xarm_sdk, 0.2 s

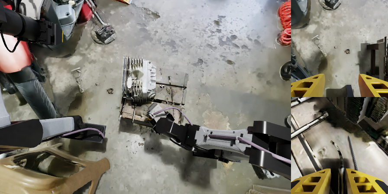R 113 -7 348, 45 60 -66, 79 -61 -1, 17. L 279 359 640, 48 1 -88, -1 -100 -2, 40. Camera -14 9 1054, 29 4 -96, 13 -99 0
right.set_servo_cartesian([113.3, -7.3, 348.1, -179.4, -48.4, 52.1])
right.set_gripper_position(150)
left.set_servo_cartesian([279.0, 359.2, 639.6, -178.8, -28.4, -1.2])
left.set_gripper_position(358)

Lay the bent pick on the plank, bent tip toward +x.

right.set_servo_cartesian([112.2, -7.5, 345.2, -180.3, -48.4, 52.3])
right.set_gripper_position(106)
left.set_servo_cartesian([279.0, 359.2, 639.5, -178.8, -28.4, -1.2])
left.set_gripper_position(364)
